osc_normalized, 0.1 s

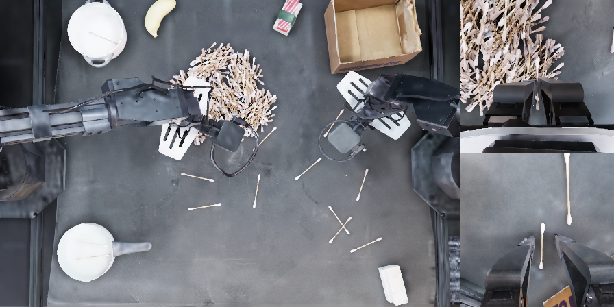R 124 -263 13, 0 -1 -100, 69 72 0, 21. L 95 108 43, -1 2 -100, -93 37 2, 1. Camera -9 7 858, 5 1 -100, 0 -100 -1

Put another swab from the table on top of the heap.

[0.000, 0.000, 0.000, 0.000, 0.000, 0.000, 0.29, -0.001, 0.002, -0.002, 0.000, 0.000, 0.000, 1.00]
